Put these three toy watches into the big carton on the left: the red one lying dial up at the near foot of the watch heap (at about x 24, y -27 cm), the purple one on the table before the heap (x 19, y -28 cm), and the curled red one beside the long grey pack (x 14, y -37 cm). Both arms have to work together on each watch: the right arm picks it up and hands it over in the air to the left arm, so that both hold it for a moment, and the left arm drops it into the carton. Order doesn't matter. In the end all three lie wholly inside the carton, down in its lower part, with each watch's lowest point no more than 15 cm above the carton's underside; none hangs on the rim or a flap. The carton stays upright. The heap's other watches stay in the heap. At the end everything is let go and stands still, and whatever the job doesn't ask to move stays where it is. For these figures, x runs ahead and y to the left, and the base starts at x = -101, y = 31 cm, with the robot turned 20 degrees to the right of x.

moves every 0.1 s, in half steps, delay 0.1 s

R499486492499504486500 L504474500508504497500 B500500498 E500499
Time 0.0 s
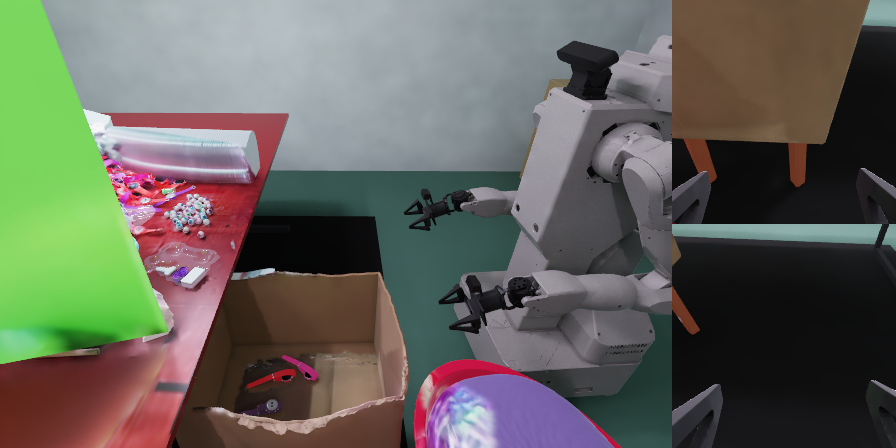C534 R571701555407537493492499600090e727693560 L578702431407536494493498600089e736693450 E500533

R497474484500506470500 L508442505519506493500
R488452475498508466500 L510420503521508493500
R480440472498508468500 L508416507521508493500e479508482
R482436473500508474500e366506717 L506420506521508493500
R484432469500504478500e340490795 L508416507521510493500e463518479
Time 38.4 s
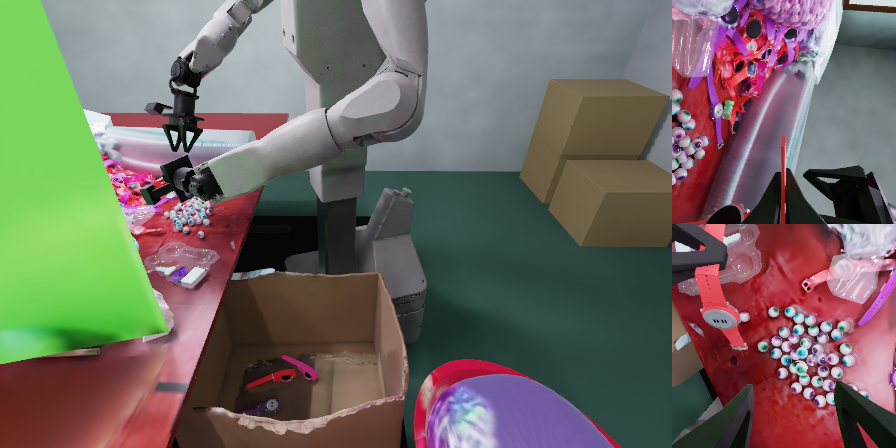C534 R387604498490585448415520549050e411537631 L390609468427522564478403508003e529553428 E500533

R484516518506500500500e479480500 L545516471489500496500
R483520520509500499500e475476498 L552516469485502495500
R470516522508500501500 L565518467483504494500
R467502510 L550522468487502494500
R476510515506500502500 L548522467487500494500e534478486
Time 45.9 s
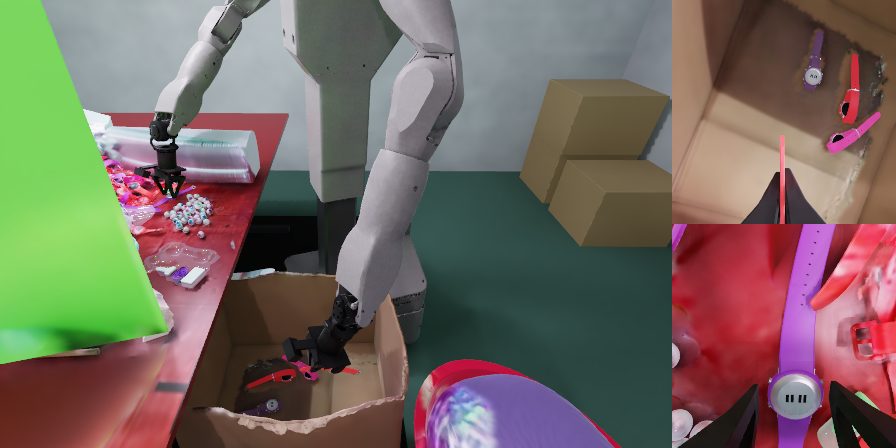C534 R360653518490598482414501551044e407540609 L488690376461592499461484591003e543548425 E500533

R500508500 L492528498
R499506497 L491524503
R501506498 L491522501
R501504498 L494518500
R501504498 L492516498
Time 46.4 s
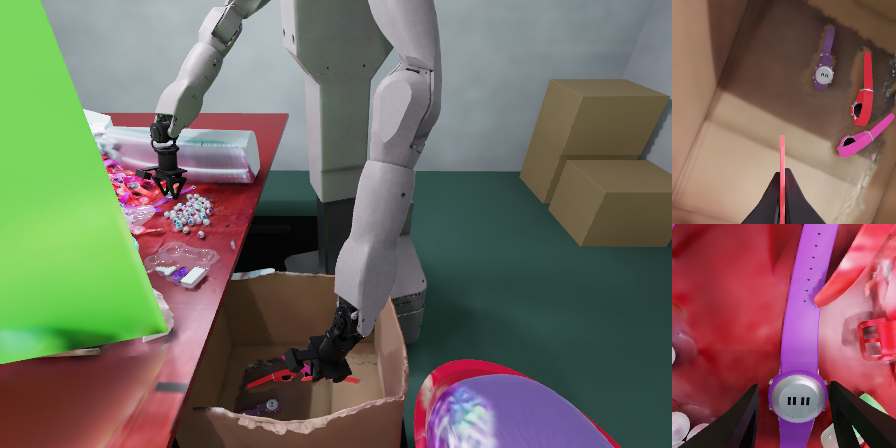C534 R360654518491598482414501551044e407541609 L488695375460592499461484591003e536553429 E500533

R500506500 L494516500
R500504500 L494516500
L493510502
L491506501
L493502502
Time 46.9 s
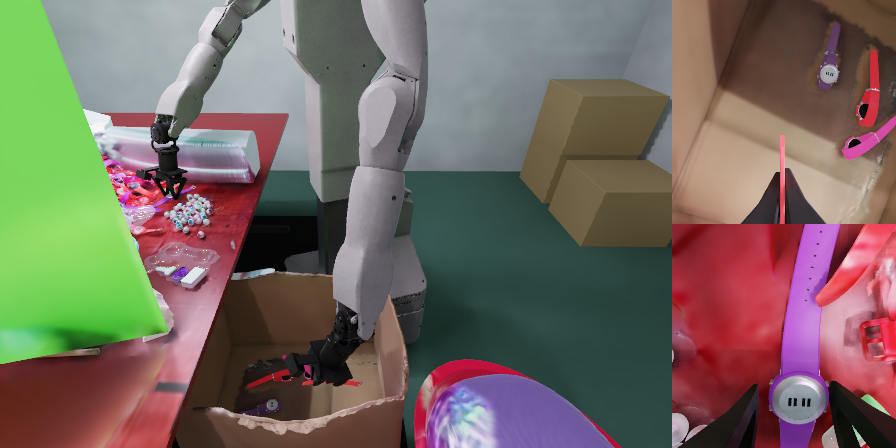C534 R361655518491598482414501551044e407541609 L488698375461592499461484591003e530556432 E500533

L494502500
L496502499
L496502501
hold
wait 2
R500502500500500500494 L499502502500500500540
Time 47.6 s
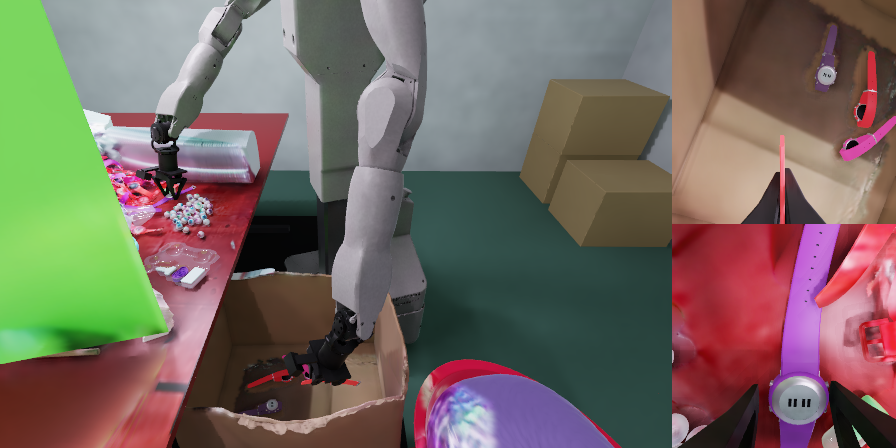C534 R361655518491598482414501551044e407541609 L487698375460592499461484591003e529556432 E500533

R500502500500500500494 L500502500500500500540
R500502500500500500488 L500502500500500500537
R500502500500500500488 L500502500500500500517
R500502500500500500488 L500502500500500500506
R500502500500500500488
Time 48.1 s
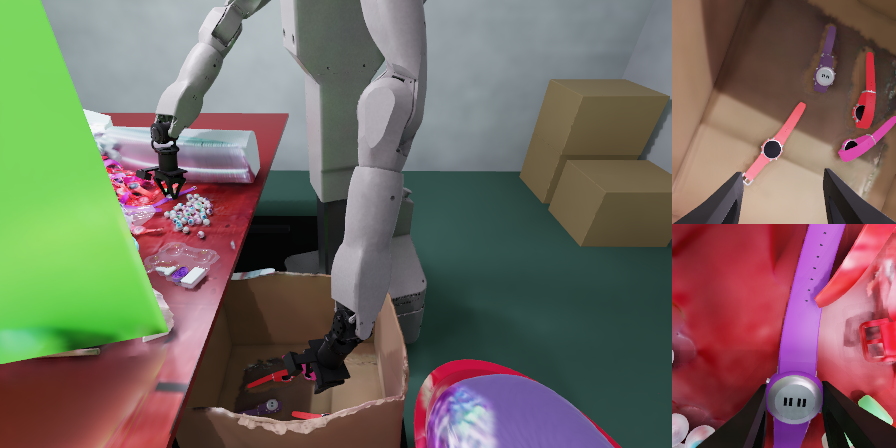C534 R361655518491598482414501551033e407541609 L487698375460592499461484591049e530556432 E500533

R500502500500500500494
R500502500500500500494
R500496500500500500494 L499480502502500501500
R500494500500500500504 L499472504
R500488500 L503448503506500502500
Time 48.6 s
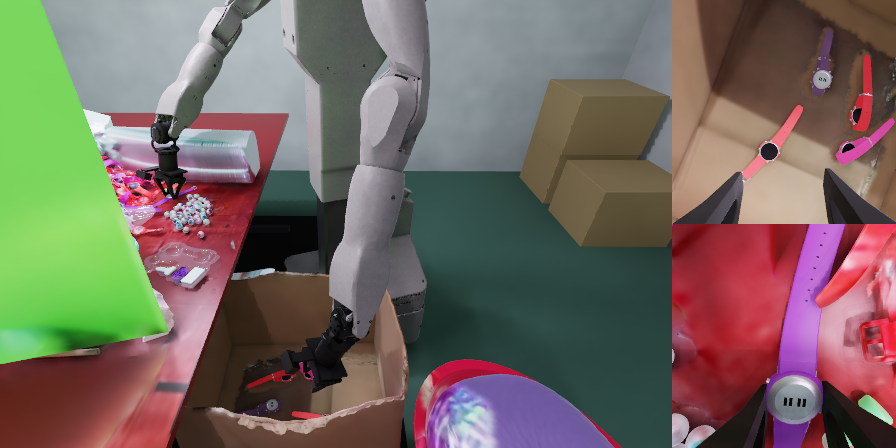C534 R361655518490598482414501551033e407541609 L484696377459591500462483591049e532554430 E500533

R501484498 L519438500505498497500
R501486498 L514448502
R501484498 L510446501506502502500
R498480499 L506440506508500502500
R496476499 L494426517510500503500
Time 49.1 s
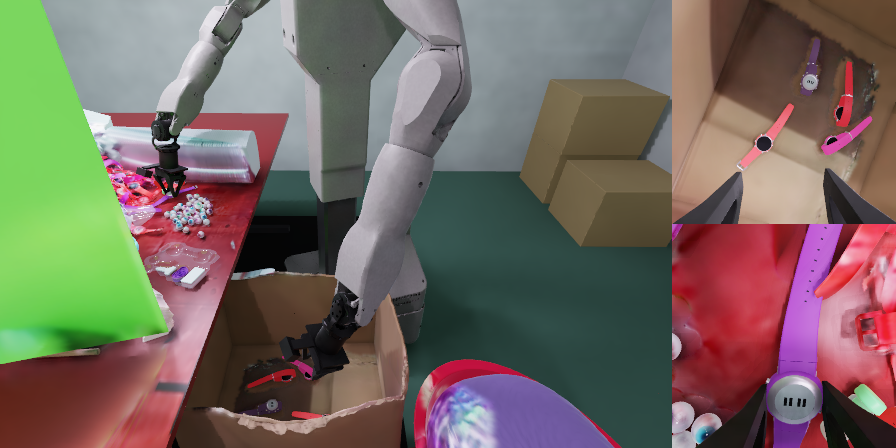C534 R361652519490598482414500550033e407540611 L483681378457590505461476589049e549541420 E500533

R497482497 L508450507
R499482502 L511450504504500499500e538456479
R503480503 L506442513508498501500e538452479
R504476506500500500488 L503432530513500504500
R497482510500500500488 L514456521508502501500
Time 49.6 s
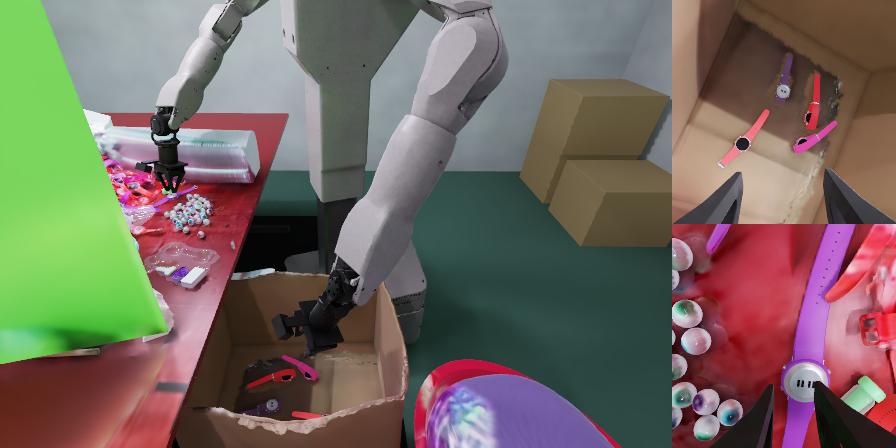C534 R363648517491598481413502550023e406539613 L482666380455589509460471587049e557530414 E500533

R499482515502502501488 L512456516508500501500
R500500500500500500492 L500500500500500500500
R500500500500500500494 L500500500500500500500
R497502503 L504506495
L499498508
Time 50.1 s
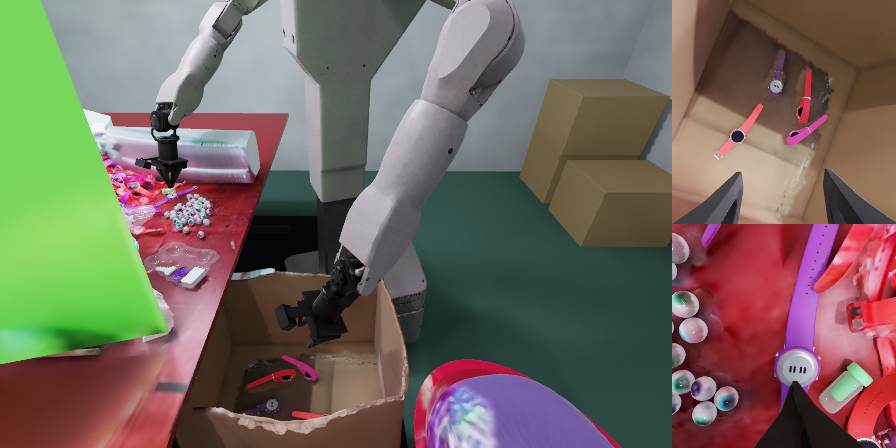C534 R363646519491598481414501550000e406538615 L484661381455588511460469586049e560524411 E500533

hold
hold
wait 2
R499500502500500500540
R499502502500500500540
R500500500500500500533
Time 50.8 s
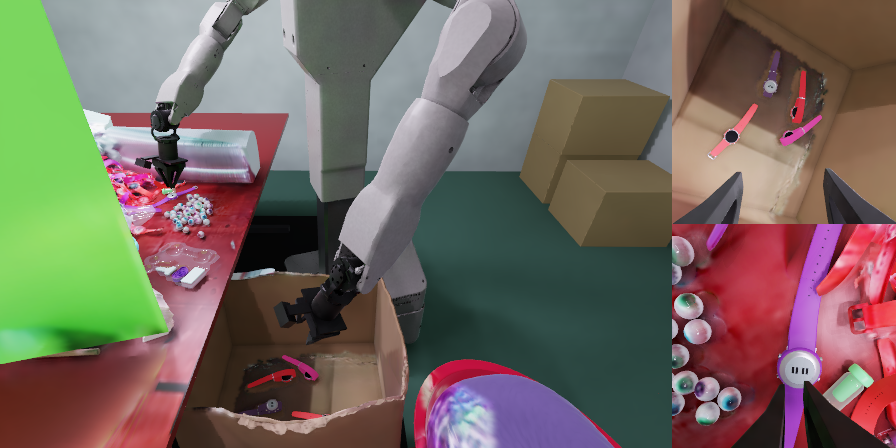C534 R363645519491598481414501550022e406538615 L483661382454588511460468586049e560523410 E500533

R500502500500500500513
hold
hold
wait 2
R497518501500504500500
R495530503500506500500
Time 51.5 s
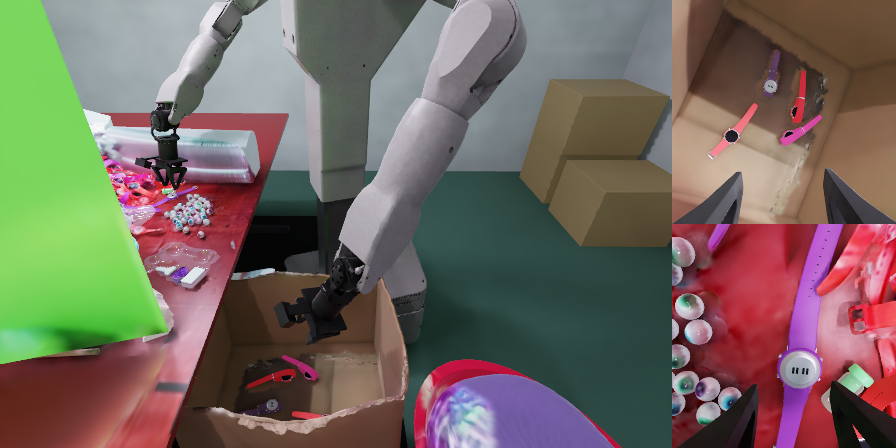C534 R362646519490598482414501551044e406539615 L483661382454588512460468586049e560523410 E500533

R496534505500506500500
R503530497
R502524492
R501520492
R502514494
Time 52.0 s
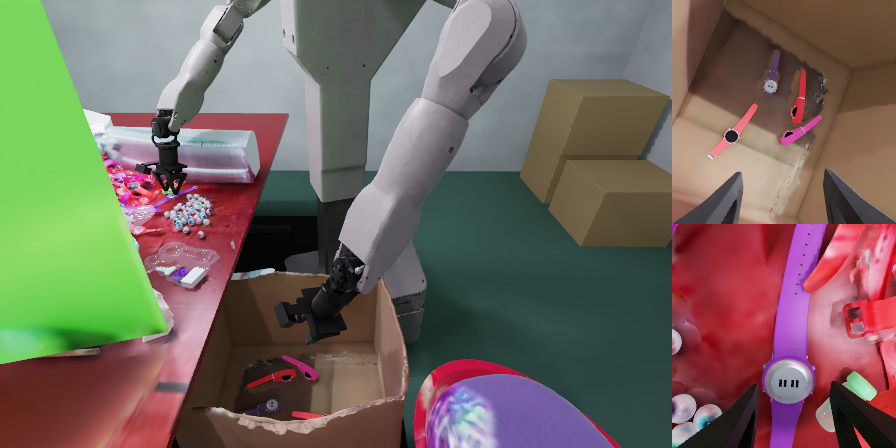C534 R361651520490598482416501554044e408540612 L483661382454588512460468586049e560523410 E500533

R501514496
R503518497
R501520496
R504518495
R504512495
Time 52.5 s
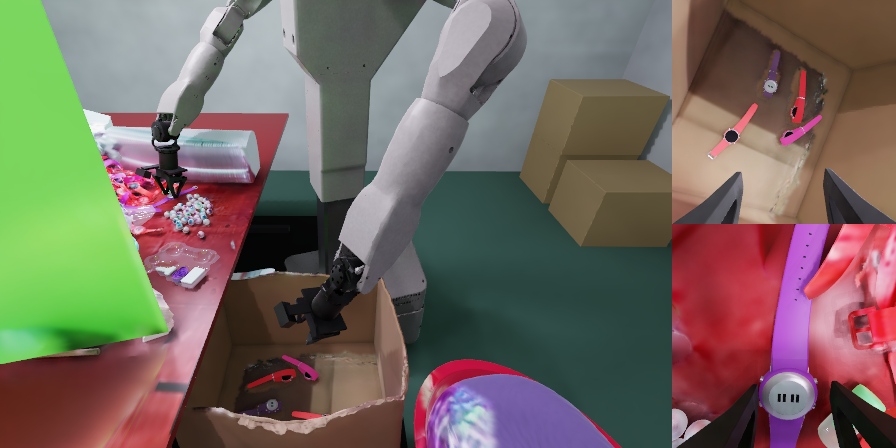C534 R360654519490598482416501554044e408541610 L483661382454588512460468586049e560523410 E500533

R503506497
R501504496
R501504498
R501504496
R503504497
R503502499
R503502499
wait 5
R503504499
R505506497
R505504497501502498460
R505504497501502498460
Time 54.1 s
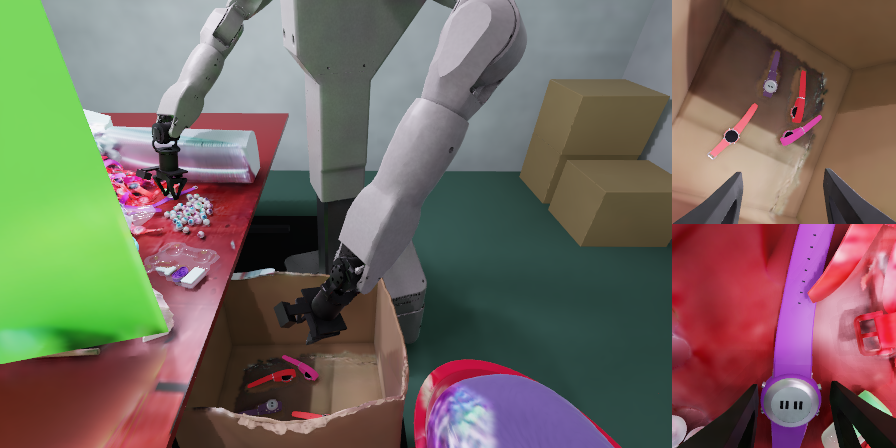C534 R361655519490598482416501554039e408542609 L483661382454588512460468586049e560523411 E500533

R502504501502500501467
R502504501502500501467
R502504501500500500467
R502498501
R502490501
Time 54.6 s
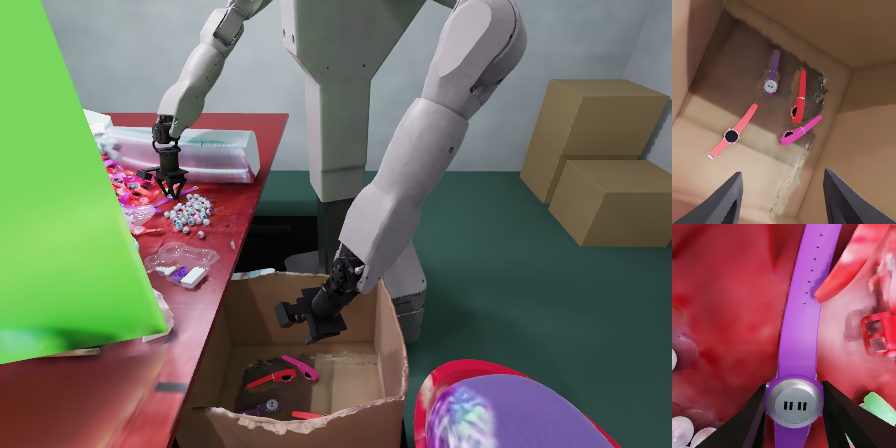C534 R361655518490598482416501554034e408542609 L483661382454588512460468586049e560523410 E500533

R499486502
R501482498
R499486497
R498490499
R498494499
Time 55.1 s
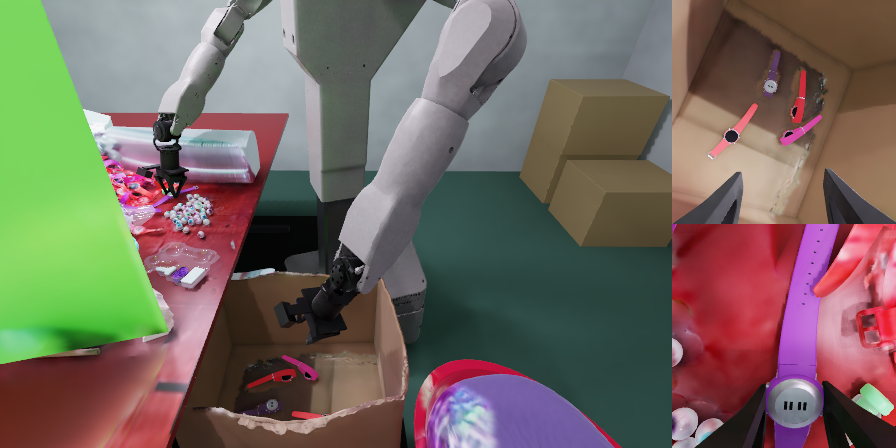C534 R362653519489598482416500553034e408542611 L483661382454588512460468586049e560523410 E500533

R499494497
R497494495
R497494497
hold
hold
hold
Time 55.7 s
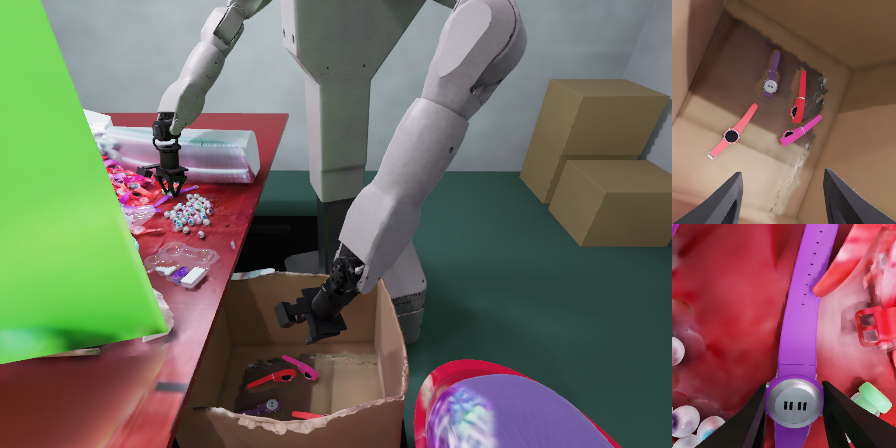C534 R362653519489598482416501554034e408541611 L483661382454588512460468586049e560523410 E500533

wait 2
R503500499
R508496496
R510492495
R510492495
R508496496
R506500496
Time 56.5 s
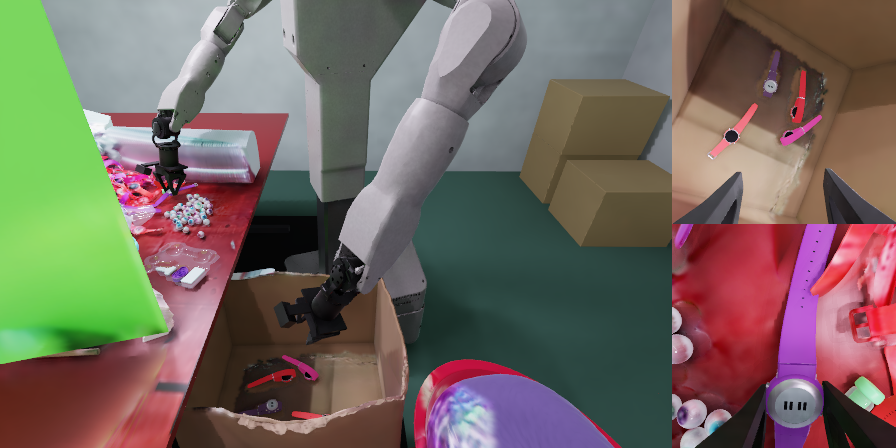C534 R362650518489598482416500554034e408541612 L483661382454588512460468586049e560523410 E500533

R506502496
R506504496
R505504497
R506502496
R506502496
R505504497
R503504497
R503502497
R503502497
R503502497
R503502497
R503502499
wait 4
R497502501
R492502504
R489502507
R484500510
R484500510
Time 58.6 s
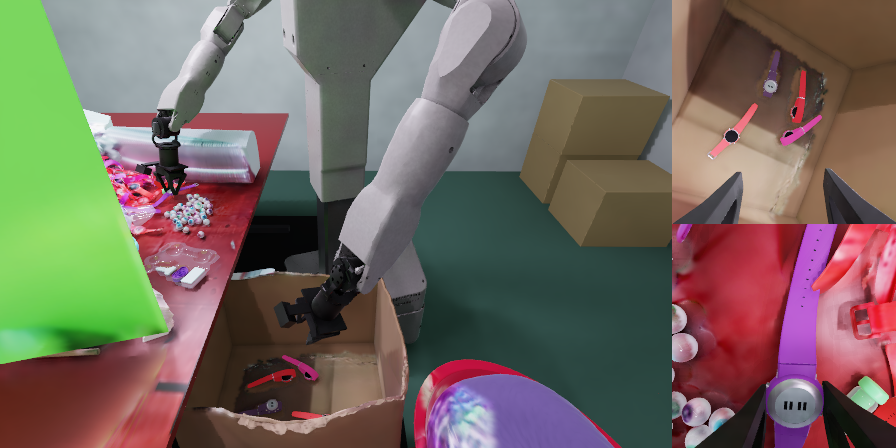C534 R362651518490598482416502554034e408541612 L483661382454588512460468586049e560523410 E500533

R487500508
R487502508
R487500508
R487500508
R487500508
R489500507
R489500507
R489500507
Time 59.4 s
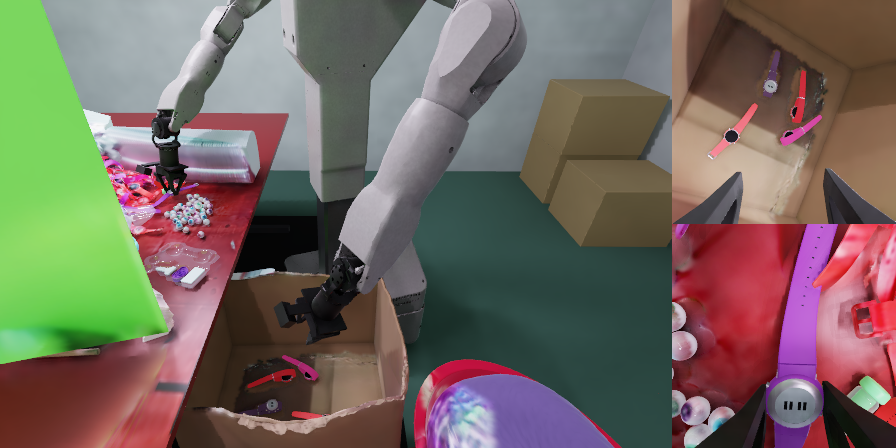C534 R362651518491598482416502554034e408541612 L483661382454588512460468586049e560523410 E500533

R492500506
R495502503
R497502501
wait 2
R499494504 L497472510510498503500
R500484506 L494444519519496506500
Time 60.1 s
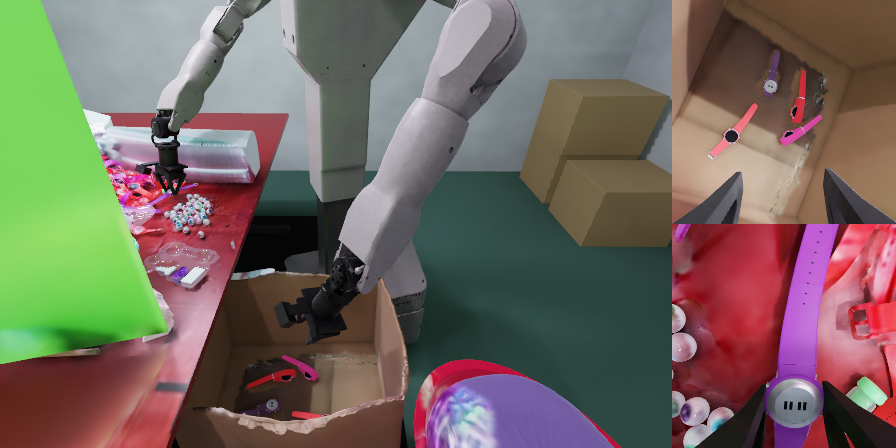C534 R362650518490598482415502553034e407540613 L483660382454588513459466585049e561521409 E500533

R500480506 L496430520523498507500
R499478508 L497438528521498507500
R499480508 L500448546521498507500
R501480509e487482515 L501452561521498507500
R505478512e486480518 L504458566522498505500
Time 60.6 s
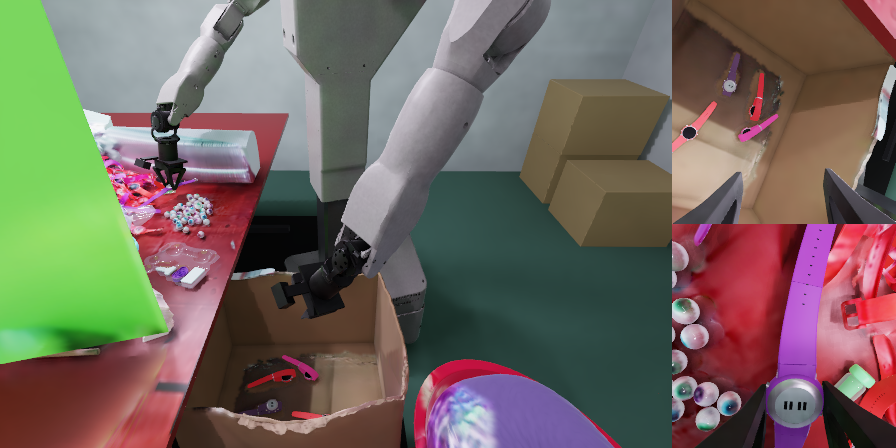C534 R363646519490598481415502553034e407539616 L481644388447581526460449576049e563510404 E500533

R501470511 L503462568522498505500
R501470509 L499460563521498507500e506468489
R510472509 L494460563521496507500
R515474511 L497462566521496507500
R515472511498500499490 L498464571521498507500
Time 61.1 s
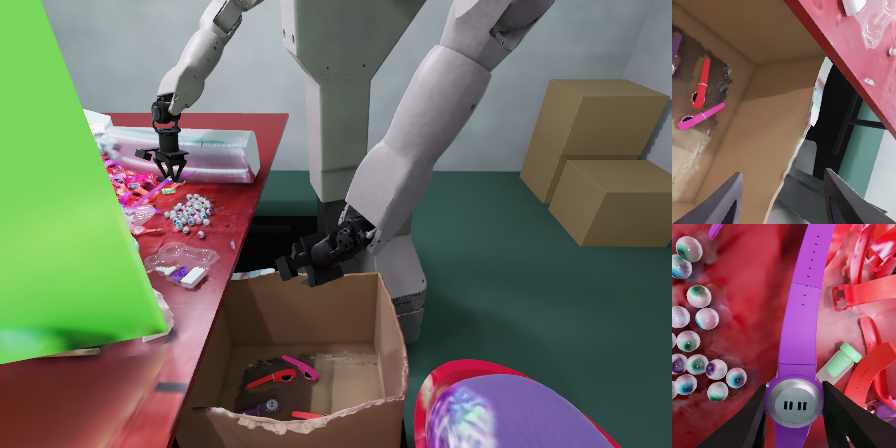C534 R364639521490598481415501553034e405535621 L479634404441571539461433564049e564501401 E500533

R514466509494500500490e493476535 L492466569519498506500
R516460509490500499490e493472542 L482464563519498506500e480476483
R510452509487500500490 L475462563521498507500e476480482
R504446508485500501490 L463464557519498506500
R508446507485500501490 L438460547518496510500
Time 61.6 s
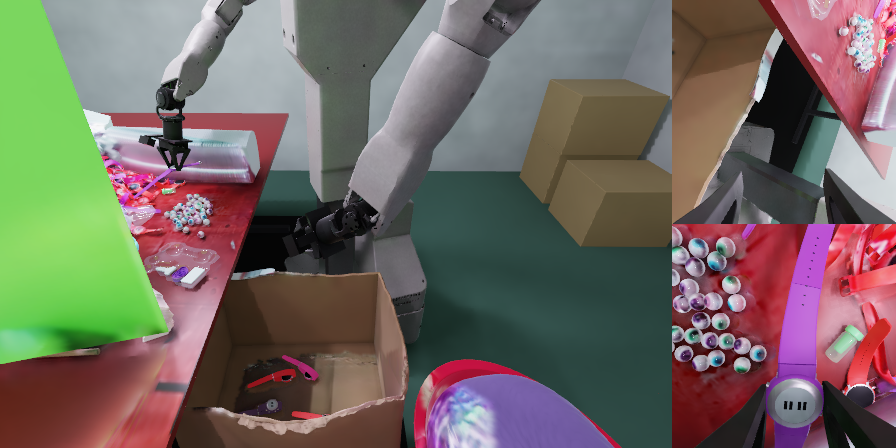C534 R368629522490596475415505553034e405530629 L479626422438561549463422550049e562496399 E500533

R515450507485500501490 L442462550518496510500
R516450501483500501490 L444472551518496508500
R520450498483500501490 L440476548518498508500
R520452496484500499490 L430478542517496507500e499544515
R526462479485500499490 L426480535515496507500e497548516
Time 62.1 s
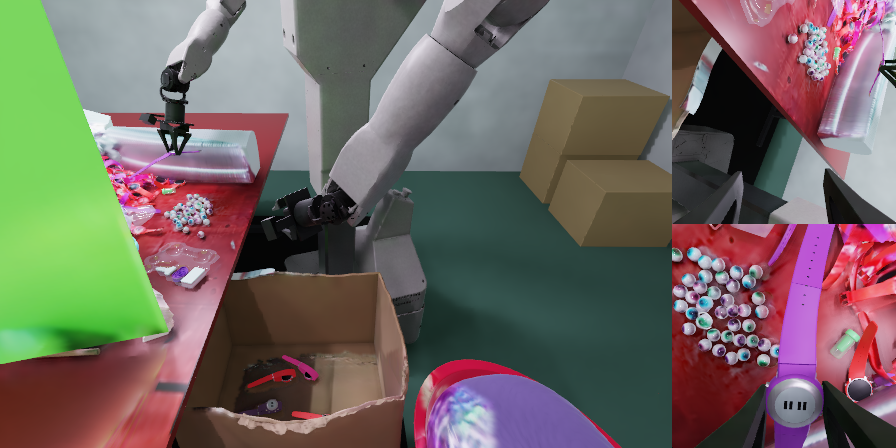C534 R372614522489591460415512551033e406526639 L463618433432547556467412535049e563502401 E500533

R527474462487500500490 L421480531513498506500
R532482454487500500490 L415480523510496508500
R541494440488498498490 L417484523510496508500
R537504436490498497490 L420486527513496506500
R534508433492498498490 L419486524513496506500
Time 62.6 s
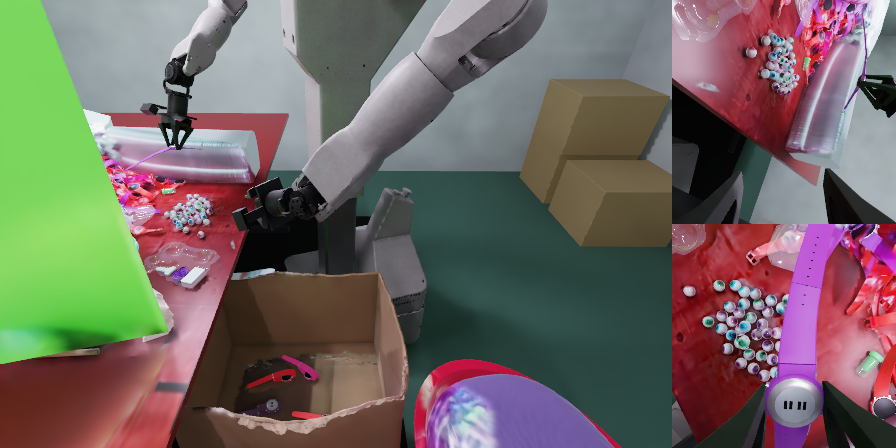C534 R377609513488587453415516550033e407527639 L448614440430540559470408526049e561513405 E500533

R532508433494500500490 L421488523511496506500
R532508433494500500490 L421488523511498506500
R534508433492498498490 L419486524513498506500
R532510433492498498490 L419486524511496506500e473570538
R530508434494500500490 L419486524511496506500e471568539
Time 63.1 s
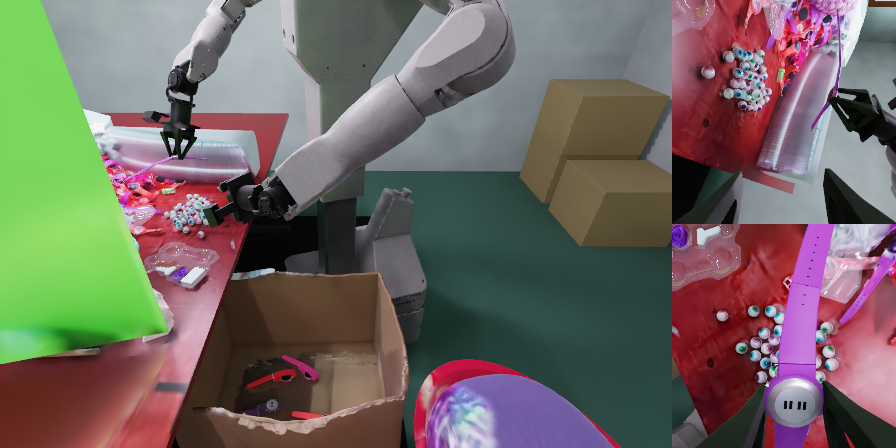C534 R383611498489585448414518548033e407533629 L430612446428532562473405517049e556528412 E500533

R530508434494500500490 L420486527513496506500
R524506457 L422490527513498504500
R514504482 L419484524513498506500
R503504499 L419484524511496506500
R496506505 L420488527509496505500
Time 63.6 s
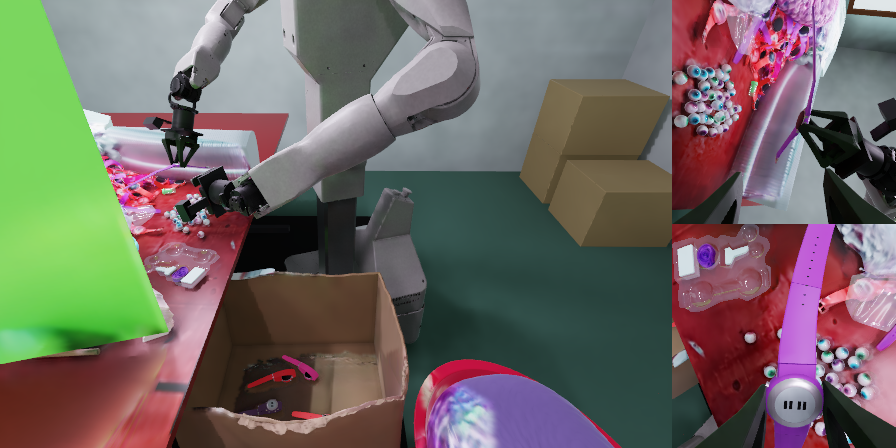C534 R388611487489583445414520547033e407537621 L411608452425522562476403506049e547542420 E500533

R499504502 L424492534509498505500
L430496534507500504500
L451494522506500502500
L460498519
L466504521
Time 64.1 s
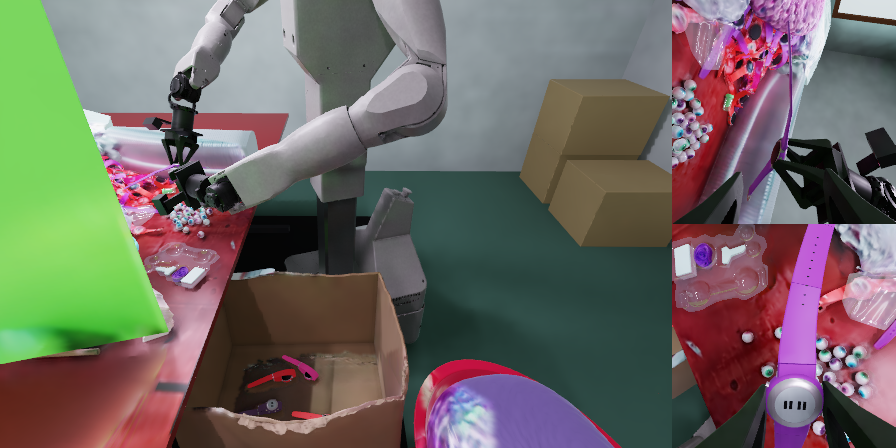C534 R388611488489583445414520547033e407537621 L398607459424517563479402500049e537551427 E500533

L470510522
L471502524
L475502517
L480504510
L482504509
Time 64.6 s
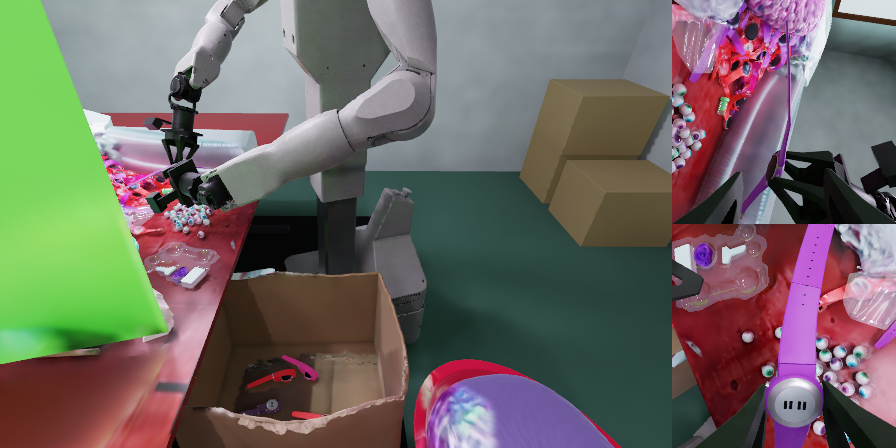C534 R388611488489583445414520547033e407537621 L392608463424517563478402499049e533554429 E500533

L484504510
L484504512
L484504510
L489502507
L493502502
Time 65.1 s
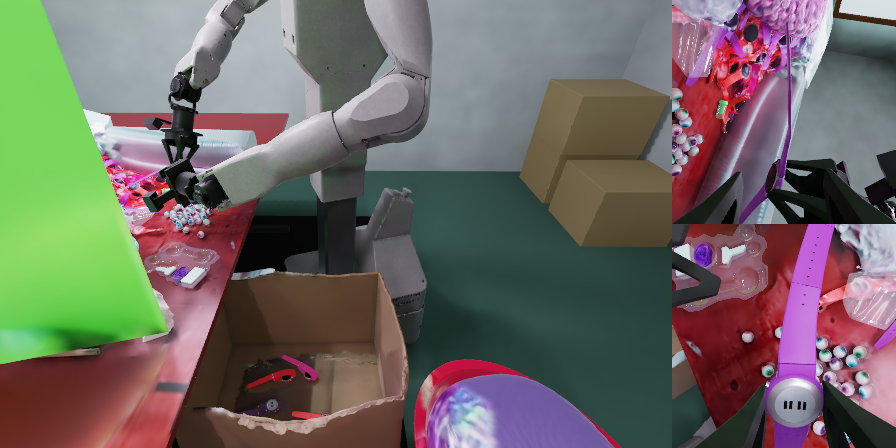C534 R388611488489583445414520547033e407537621 L390609465424517563478402499049e531555430 E500533

L496502501
L496502501
L497502501
L497502501
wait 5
L477504518501498503500
L458506533
L459500535
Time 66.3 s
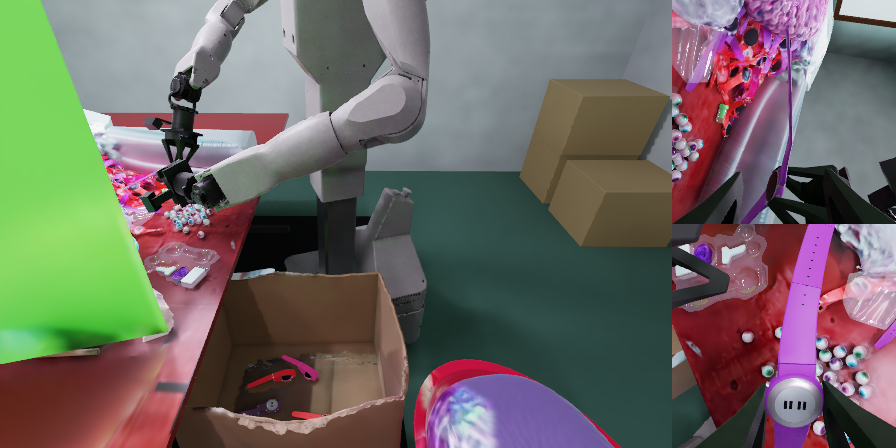C534 R388611488489583445414520547033e407537621 L387610466424517562478402500049e529556432 E500533

L465498531
L470500522
L470504515
L479502512
L482502515
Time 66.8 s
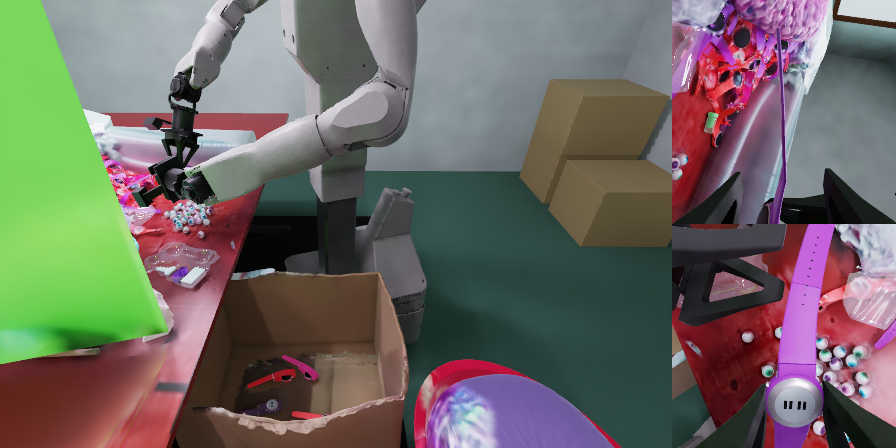C534 R388611488489583445414520547033e407537621 L380610472424516563479402499049e523560436 E500533

L487504513
L486506510
L487502508
L487504508
L487504508
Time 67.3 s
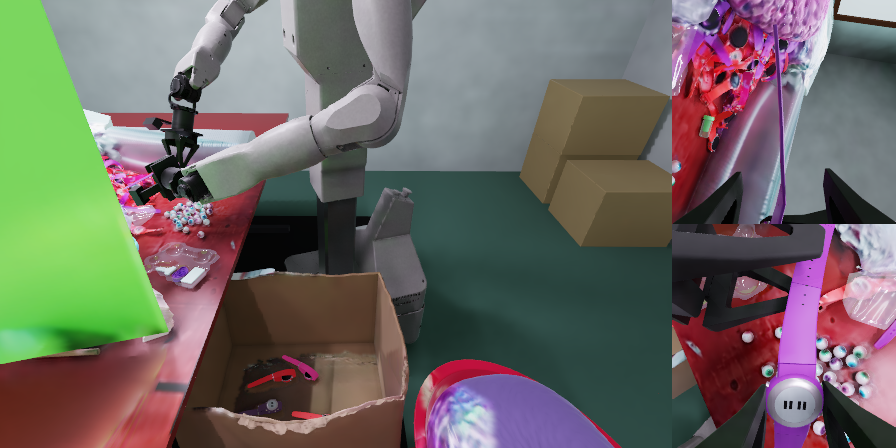C534 R388611488489583445414520547033e407537621 L376611475424516563479402499049e519561439 E500533

L489504507
L494502504500500500494
L497500501500500500494e496498492
L500502500500500500488e499496491
L501500498500500500488
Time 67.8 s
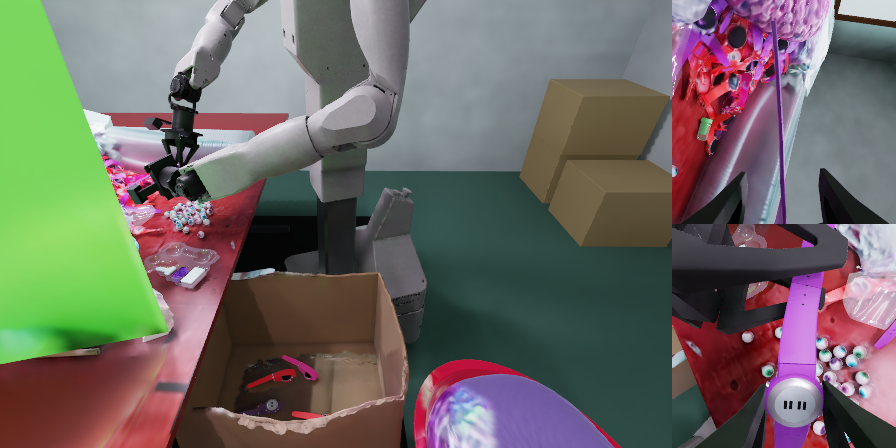C534 R388611488489583445414520547033e407537621 L375611478424516563479402499042e518562439 E500533

L499498491500498500488
L498498493500500500488
L501500498500500500488
L500500500500500500488
L502502501500500500489
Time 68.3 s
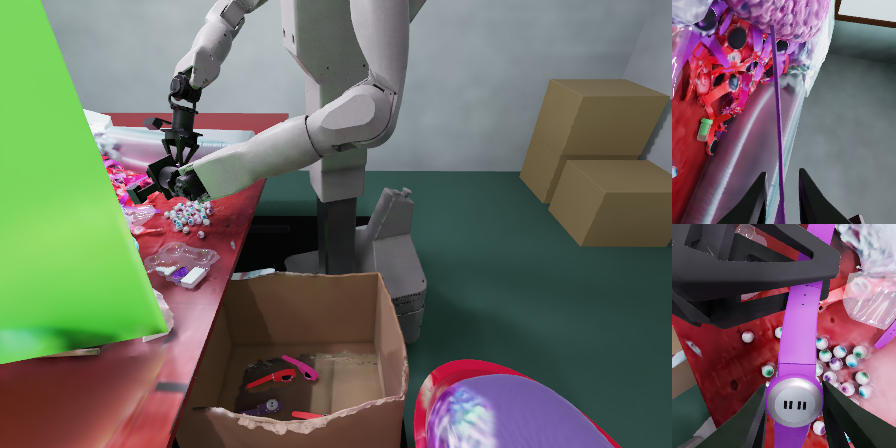C534 R388611488489583445414520547033e407537621 L375611477424516563479402499017e517561439 E500533

L502504501500500500491
L502504501500500500494
L501502503500500500495
hold
hold
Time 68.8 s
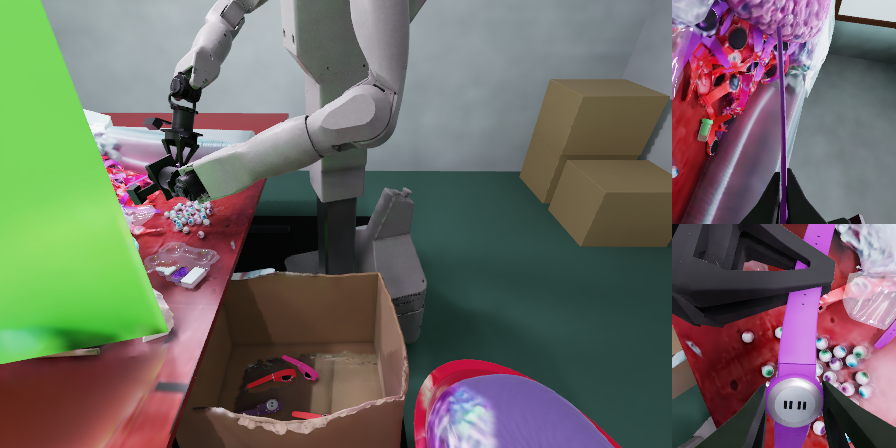C534 R388611488489583445414520547033e407537621 L375611476424516562479402499004e517561439 E500533

hold
L500502500500500500504
hold
hold
hold
R500502500500500500518
R500502500500500500518
R500502500500500500517
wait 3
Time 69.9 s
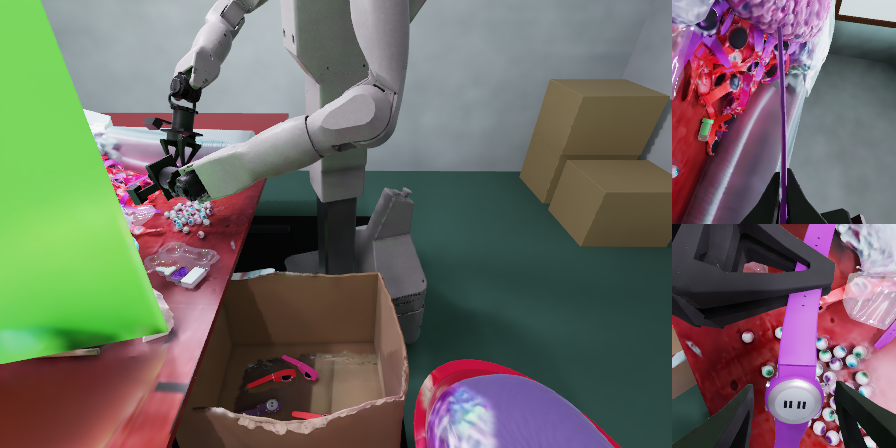C534 R388611488489583445414520547050e407537622 L375611477424516562479402499004e518561439 E500533

hold
R503478516
R507456532
R498454539502500501500 L523498482
R486470544506498500500 L546494462
R483478532508498502500 L555494455498500499500
R475490526510496503500 L561510455491502495500
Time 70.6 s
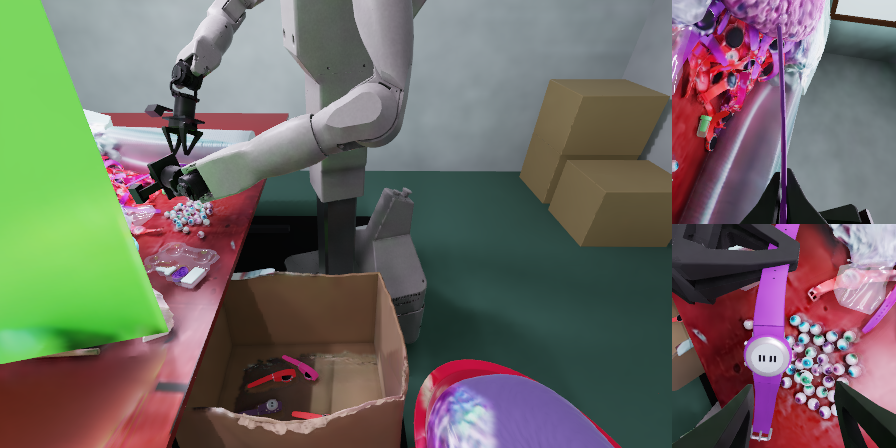C534 R388604496489584447414519548050e406533628 L380609471423516562479402500004e523559435 E500533

R472504522512494502500 L565514460489502494500
R464512522514494502500 L567510461487502496500
R475508513508496501500e475474492 L545510472490502497500
R477508512508494501500e474472489 L547516473489502496500
R471506512510494501500 L554518471485502495500
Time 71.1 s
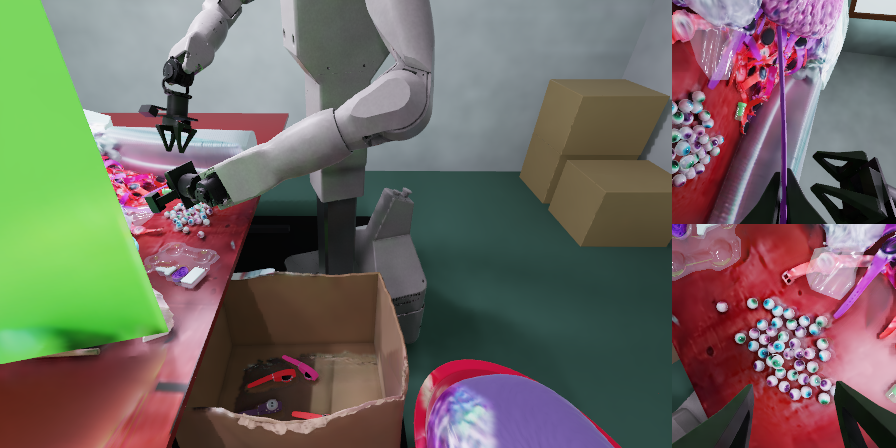C534 R383606501492589455412515545050e403528629 L393613463425525562475404509003e533551427 E500533

R460504514511494504500 L564516466483504494500
R472504510508496502500 L552518469487504494500
R477508513510496501500 L550520468487502494500
R475512517512494502500 L553518467483502494500
R469514519514492502500 L565518467481504494500
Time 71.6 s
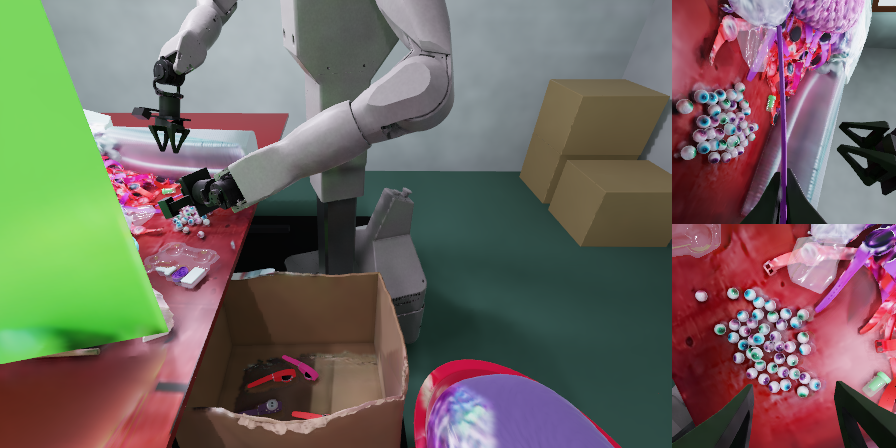C534 R376608504492592461411511544050e400525627 L404615456428534560473406520003e540545421 E500533

R471506512510496503500e481480488 L554520471487502494500e533478488
R472504510510496503500e482480486 L550520470487502494500e533478490
R471506512510494501500 L554520471485502493500
R465510516512494502500 L569524474483504493500
R472506514510496503500 L555520474487502494500
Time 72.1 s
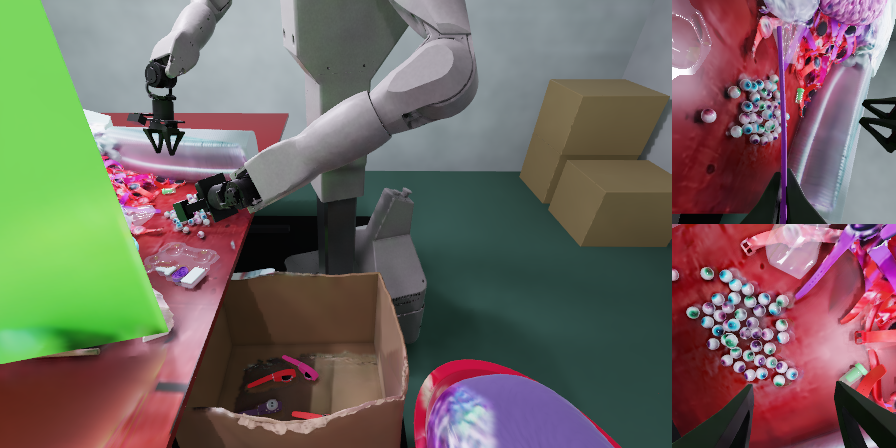C534 R370611508493595469409506541050e396521624 L417618449431544557469411533003e548538417 E500533

R475508513510496501500 L552518470487502494500
R474512515511494499500 L555518465483504494500
R467514519514492502500 L564518464481504494500
R473504512510496503500 L550516470487504494500
R474504510510496503500 L551518472487502494500e524474491
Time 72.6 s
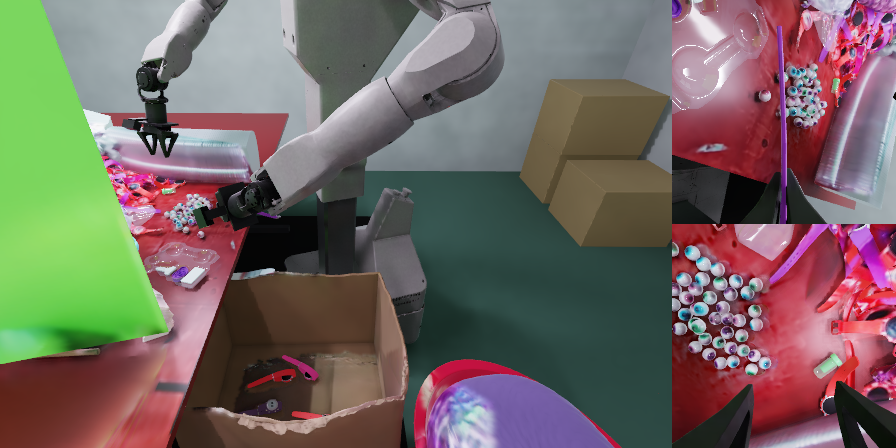C534 R363614513492597478407501537050e394518621 L432624440435557551465419546003e555527411 E500533

R472508514510494501500 L555518472485502495500e526470492
R467512519514494502500 L565520468483504494500
R473504512510496501500 L559524481488504492500
R474506510508496501500 L552518475488502492500
R472512514510494501500e493496483 L556516470485504493500
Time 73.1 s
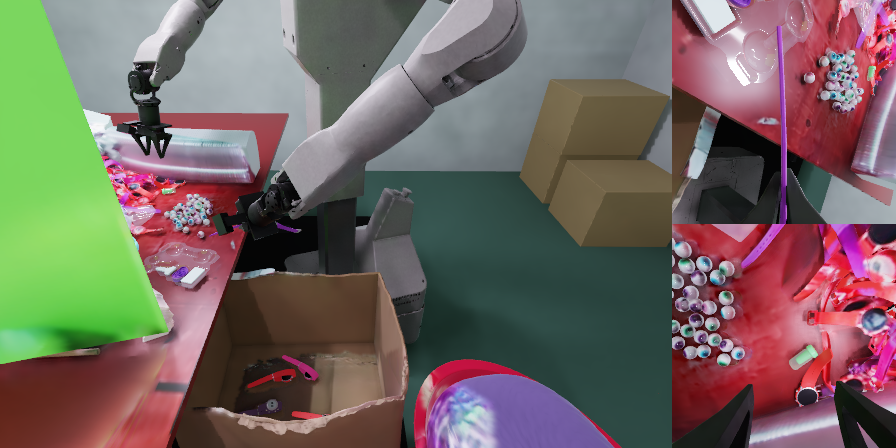C534 R358616516493599485406498533050e391516617 L444627433439565545463426556003e559519407 E500533

R466516521514494502500e489492475 L564518466481504494500
R479512514510496501500 L551518472487504494500
R480512510510496503500 L550518474487502494500
R482516509508496501500 L557518468485502495500
R479520514510494501500 L567520463481504494500
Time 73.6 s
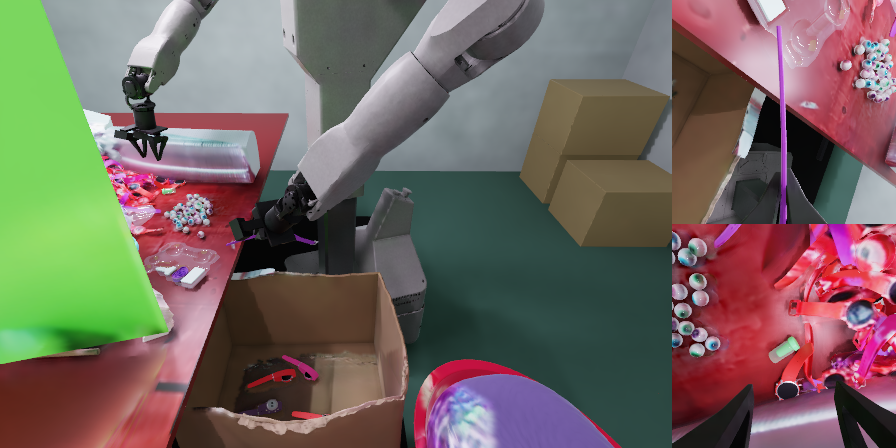C534 R353620520492599493405495530050e390515614 L454630427441571538462434565003e561511404 E500533

R484514510508496502500 L555518474488504492500e511474493
R487514506506498502500 L550516474487502494500e510478495
R492520506504498501500 L556518470485502495500
R493526508506498502500 L573526469484504491500
R496520507 L558520477489504490500
